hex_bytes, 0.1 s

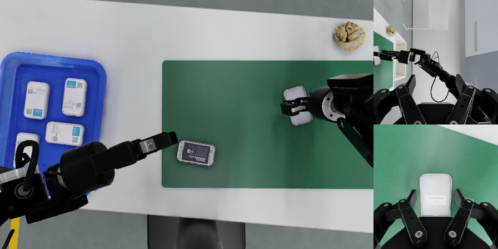R 300 674 75, -5 98 18, 96 0 28, 74. L -28 383 -17, 94 -7 34, -7 -100 0, 76. Camera 695, -1 100 1, 100 1 0

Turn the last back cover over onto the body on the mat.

7FE8058008008008002658008008008028087FF215
